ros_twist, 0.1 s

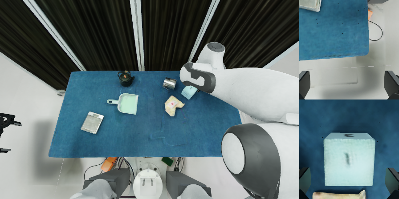R 613 -248 107, -1 0 -100, -64 -77 1, 85. L 237 521 314, 0 0 -100, -100 3 0, 85. Camera 195 1 845, 39 1 -92, 5 -100 1

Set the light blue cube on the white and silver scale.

right_twist: {linear: {x: 0.005, y: -0.005, z: -0.118}, angular: {x: 0.00, y: 0.00, z: 0.00}}
right_gripper: {position: 0.085}
left_twist: {linear: {x: -0.001, y: 0.007, z: -0.005}, angular: {x: 0.00, y: 0.00, z: 0.00}}
left_gripper: {position: 0.085}
